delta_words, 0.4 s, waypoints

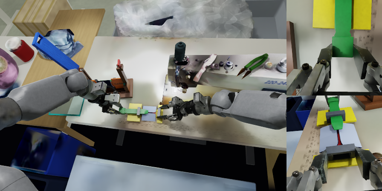R -64 852 335, -88 47 10, 11 0 99, 42. L -248 843 354, 38 93 -3, -9 0 -100, 30. Camera 870, -15 88 45, 99 16 0

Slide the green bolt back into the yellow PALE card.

R right 0 close 42 L right 5 up 2 tipright 1 close 30
